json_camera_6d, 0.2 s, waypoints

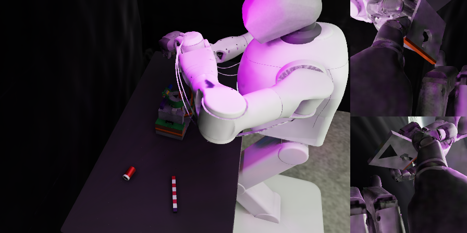R 7 -262 1183, -45 57 -68, 86 49 -15, 67, tips -58 -55 203, -55 -134 202, -28 -77 98, -6 -78 91, 12 -85 82. L 1 -265 1131, -2 26 97, -84 -53 13, 50, tips -52 68 198, -52 129 199, -26 79 99, -6 81 93, 13 87 83. Camera 994, 0 -69 -72
{"right": {"position": [0.007, -0.262, 1.183], "rotation": [-0.249, 0.656, 0.712, 0.857, 0.491, -0.154], "gripper": 0.067, "thumb": [-0.058, -0.055, 0.203], "index": [-0.055, -0.134, 0.202], "middle": [-0.028, -0.077, 0.098], "ring": [-0.006, -0.078, 0.091], "little": [0.012, -0.085, 0.082]}, "left": {"position": [0.001, -0.265, 1.131], "rotation": [-0.547, 0.806, -0.224, -0.837, -0.533, 0.126], "gripper": 0.050, "thumb": [-0.052, 0.068, 0.198], "index": [-0.052, 0.129, 0.199], "middle": [-0.026, 0.079, 0.099], "ring": [-0.006, 0.081, 0.093], "little": [0.013, 0.087, 0.083]}}

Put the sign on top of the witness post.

{"right": {"position": [0.010, -0.266, 1.188], "rotation": [-0.250, 0.656, 0.712, 0.858, 0.491, -0.151], "gripper": 0.069, "thumb": [-0.058, -0.055, 0.203], "index": [-0.055, -0.134, 0.202], "middle": [-0.028, -0.077, 0.098], "ring": [-0.006, -0.078, 0.091], "little": [0.012, -0.085, 0.082]}, "left": {"position": [0.001, -0.265, 1.131], "rotation": [-0.547, 0.807, -0.224, -0.837, -0.532, 0.127], "gripper": 0.004, "thumb": [-0.052, 0.068, 0.198], "index": [-0.052, 0.129, 0.199], "middle": [-0.026, 0.079, 0.099], "ring": [-0.006, 0.081, 0.093], "little": [0.013, 0.087, 0.083]}}
